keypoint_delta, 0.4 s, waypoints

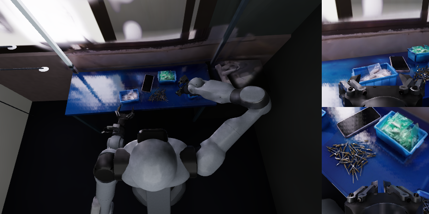R 124 1123 568, -30 90 31, 71 0 70, 14. L -242 1095 445, 13 25 96, 99 1 -13, 90. Camera 1201, 0 93 37, 100 0 0

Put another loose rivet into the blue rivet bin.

R399542470491499479475499481
